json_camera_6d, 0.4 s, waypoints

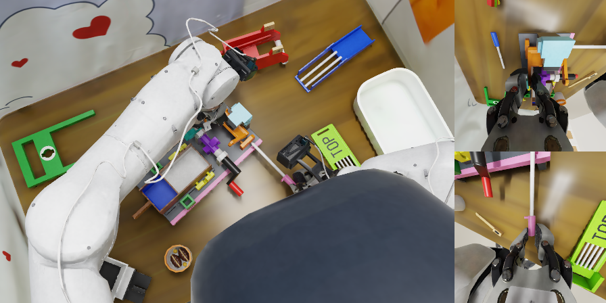R 155 77 975, -47 4 88, 70 -60 40, 13. L -35 -79 939, 2 19 98, 70 70 -16, 7. Camera 1030, 0 -21 -98
{"right": {"position": [0.155, 0.077, 0.975], "rotation": [-0.539, -0.802, -0.256, 0.698, -0.596, 0.397], "gripper": 0.013}, "left": {"position": [-0.035, -0.079, 0.939], "rotation": [0.716, -0.688, 0.119, 0.698, 0.699, -0.156], "gripper": 0.007}}

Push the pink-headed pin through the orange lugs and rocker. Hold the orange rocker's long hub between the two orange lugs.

{"right": {"position": [0.155, 0.077, 0.975], "rotation": [-0.539, -0.803, -0.255, 0.698, -0.595, 0.397], "gripper": 0.000}, "left": {"position": [-0.036, -0.080, 0.942], "rotation": [0.718, -0.685, 0.122, 0.695, 0.701, -0.157], "gripper": 0.000}}
